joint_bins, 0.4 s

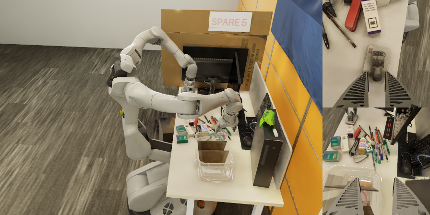R joints 44 -61 -137 -108 55 -29 46, 268 -176 185, 15 40 -90, 98 -15 9, 94. L joints -37 55 151 -106 -28 21 -53, 179 324 32, -8 0 -100, -98 18 8, 46. Base. Camera -365 -1378 1245, 17 81 -56, 98 -20 0

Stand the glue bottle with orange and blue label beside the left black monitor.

128 128 128 128 128 128 128 202 107 135 129 120 125 125 112 102 128 128 128
